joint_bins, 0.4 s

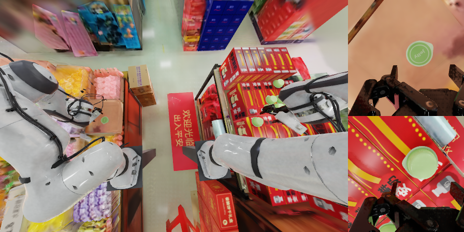R joints -31 5 -32 -151 5 155 -26, 189 -655 455, -1 1 -100, 69 73 0, 88. L joints 34 64 4 -112 -44 172 32, 354 618 149, 0 -3 -100, -72 69 -2, 88. Camera 75 2 1094, 25 -7 -97, -8 -100 5

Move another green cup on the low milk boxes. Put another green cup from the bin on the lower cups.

128 119 125 118 116 131 129 255 129 135 126 133 129 134 130 255
